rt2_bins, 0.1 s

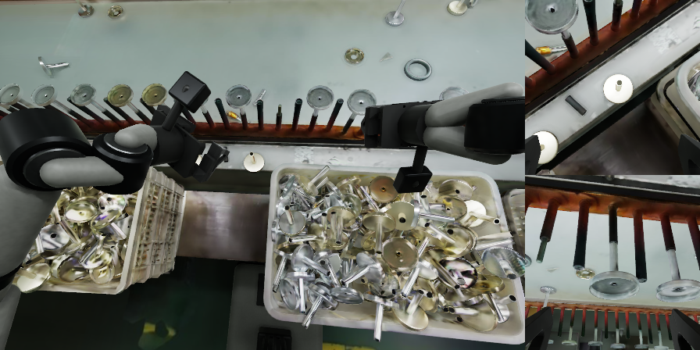R 589 -189 261, 53 7 -85, -13 99 0, 79. L 533 152 272, 47 -33 -82, -57 -82 0, 89. Base. Camera 353 6 651, 30 9 -95, 7 -100 -7

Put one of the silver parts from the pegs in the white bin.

0 128 128 128 128 128 128 28 128 128 128 128 128 128 3 132 129 128
